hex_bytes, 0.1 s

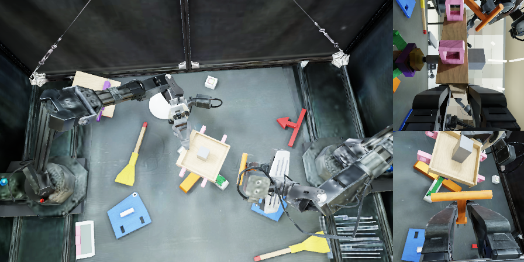R 127 739 143, -58 69 44, 18 -43 89, 13. L -36 791 217, 35 3 -94, 0 -100 -3, 19. Camera 981, -1 95 32, 100 1 0

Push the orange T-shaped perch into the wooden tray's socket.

800800800800800800FFF8017DB801800800800FFF
